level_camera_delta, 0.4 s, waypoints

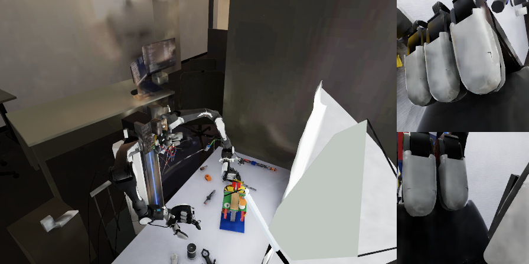R -27 955 666, 56 48 -67, -73 -8 -67, 62, tips 31 117 77, 34 30 83, 22 77 10, 38 76 -3, 52 74 -17. L 265 1080 1120, 52 78 -36, -58 1 -82, 15, tips 33 -89 73, 34 -47 74, 21 -71 12, 35 -70 -1, 51 -70 -13. Camera 1092, 0 53 85, 100 0 0

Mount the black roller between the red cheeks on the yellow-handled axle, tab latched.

R482554493523540505497t500501500i500499500m500500500 L500500500500500500485r500500500
